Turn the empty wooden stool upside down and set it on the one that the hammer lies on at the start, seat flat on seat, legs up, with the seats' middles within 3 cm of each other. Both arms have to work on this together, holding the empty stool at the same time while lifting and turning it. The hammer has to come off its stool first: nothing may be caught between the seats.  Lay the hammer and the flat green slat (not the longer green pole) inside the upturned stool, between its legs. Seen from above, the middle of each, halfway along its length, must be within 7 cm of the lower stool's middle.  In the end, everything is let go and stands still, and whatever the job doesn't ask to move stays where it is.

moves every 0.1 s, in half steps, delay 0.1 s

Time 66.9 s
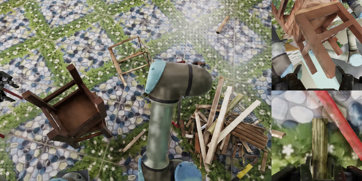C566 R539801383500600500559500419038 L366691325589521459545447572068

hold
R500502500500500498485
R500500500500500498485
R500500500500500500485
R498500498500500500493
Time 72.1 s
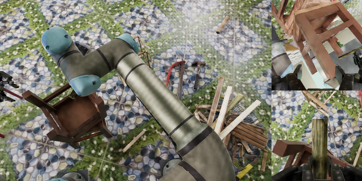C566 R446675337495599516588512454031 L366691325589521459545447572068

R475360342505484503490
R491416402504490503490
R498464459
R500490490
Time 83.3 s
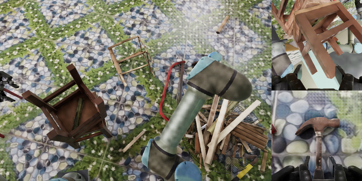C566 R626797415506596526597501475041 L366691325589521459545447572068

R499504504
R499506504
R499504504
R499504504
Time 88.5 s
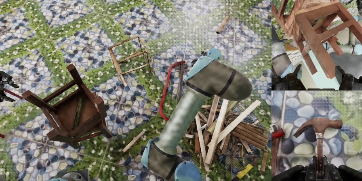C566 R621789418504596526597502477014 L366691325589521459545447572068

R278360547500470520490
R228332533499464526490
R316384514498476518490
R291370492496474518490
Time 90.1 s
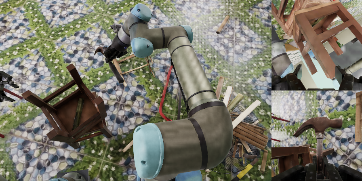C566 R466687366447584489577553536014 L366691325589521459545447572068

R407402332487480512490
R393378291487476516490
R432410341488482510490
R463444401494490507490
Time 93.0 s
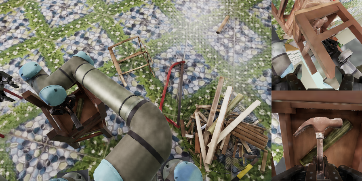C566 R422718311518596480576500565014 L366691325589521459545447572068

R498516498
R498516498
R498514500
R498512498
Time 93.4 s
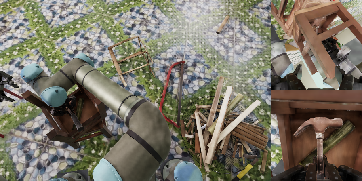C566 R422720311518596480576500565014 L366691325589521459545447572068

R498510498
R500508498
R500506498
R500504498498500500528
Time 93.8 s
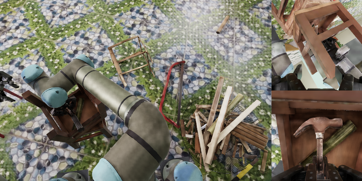C566 R422722311518596480576500565014 L366691325589521459545447572068

R500504500498500500528
R500504500498500500528
R500502502500500500518
R500502500500500500506
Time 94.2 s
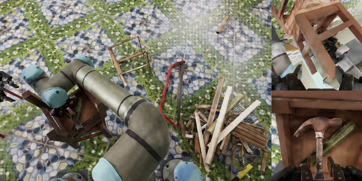C566 R422722311518596479576500565042 L366691325589521459545447572068

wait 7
R500488500
R500476500
R500468502
R498466502
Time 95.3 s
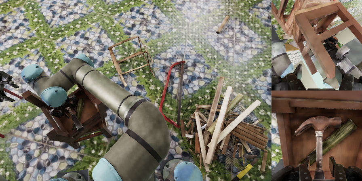C566 R422720311518596479576500565042 L366691325589521459545447572068

R498466502
R500466502
R500478500
R500488500
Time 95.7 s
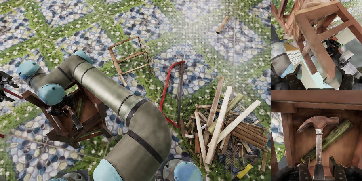C566 R422715311518596479576500565042 L366691325589521459545447572068

R500496500
R500496502
R500496502
R500496500
hold
R500496500
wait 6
R498438512509502506500
R504300529527504518500
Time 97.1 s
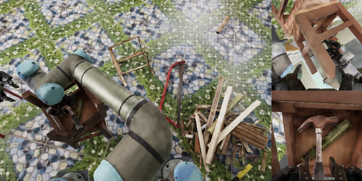C566 R422713311518596479576500565042 L366691325589521459545447572068

R522176533541506529500
R525258519530504522500
R526338501520504514500
R513442498507502506500
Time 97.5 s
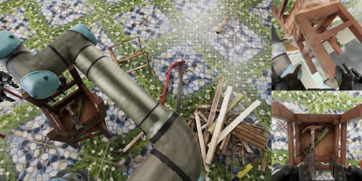C566 R425670315504600498578498562042 L366691325589521459545447572068

R508452500507502504500
hold
hold
hold
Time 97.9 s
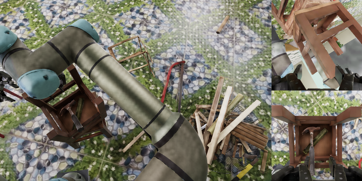C566 R426664315502600501579498561042 L366691325589521459545447572068

hold
hold
hold
hold
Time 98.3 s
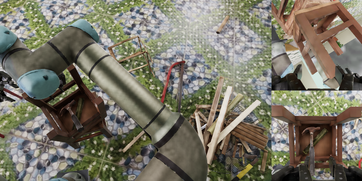C566 R426664315502600501579498561042 L366691325589521459545447572068

hold
hold
hold
hold
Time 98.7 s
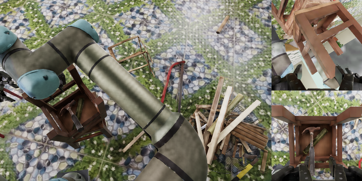C566 R426664315502600501579498562042 L366691325589521459545447572068

hold
hold
hold
hold
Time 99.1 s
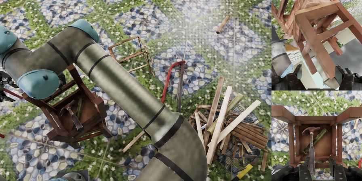C566 R426664315502600501579498562042 L366691325589521459545447572068

done
